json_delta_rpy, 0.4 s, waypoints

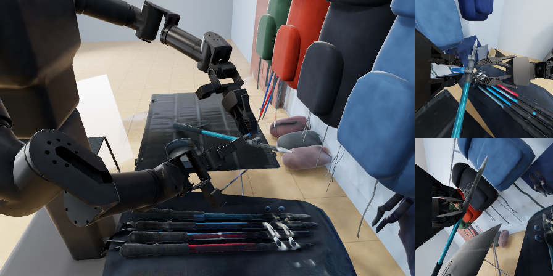R 534 -38 184, 81 59 1, -40 56 -73, 32. L 579 7 195, 33 -69 -65, -38 53 -76, 18. Camera 384 -659 627, 7 83 -56, 100 -8 0

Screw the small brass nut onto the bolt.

{"right": {"position": {"x": -2.4, "y": 4.3, "z": 4.3}, "rotation": {"roll": -1.9, "pitch": -1.8, "yaw": 0.5}, "grip": 0.35}, "left": {"position": {"x": 0.0, "y": -0.1, "z": 0.0}, "rotation": {"roll": 0.0, "pitch": 0.0, "yaw": 0.1}, "grip": 0.00}}
